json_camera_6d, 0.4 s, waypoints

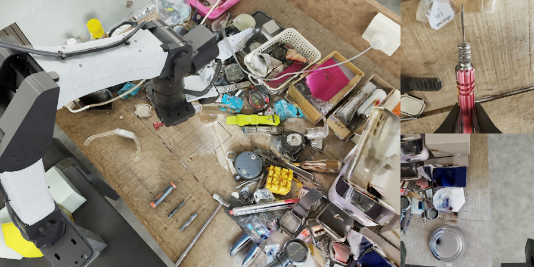R 303 289 361, 32 3 95, 71 66 -26, 98. L -63 -34 769, -4 41 91, 45 82 -35, 12. Camera 759, 0 -38 -92
{"right": {"position": [0.303, 0.289, 0.361], "rotation": [0.635, -0.750, -0.188, 0.705, 0.661, -0.256], "gripper": 0.098}, "left": {"position": [-0.063, -0.034, 0.769], "rotation": [0.892, -0.397, 0.217, 0.450, 0.822, -0.350], "gripper": 0.012}}

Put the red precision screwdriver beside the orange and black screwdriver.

{"right": {"position": [0.302, 0.289, 0.361], "rotation": [0.635, -0.749, -0.188, 0.705, 0.661, -0.256], "gripper": 0.098}, "left": {"position": [-0.070, 0.034, 0.731], "rotation": [0.780, -0.577, 0.243, 0.626, 0.721, -0.296], "gripper": 0.000}}
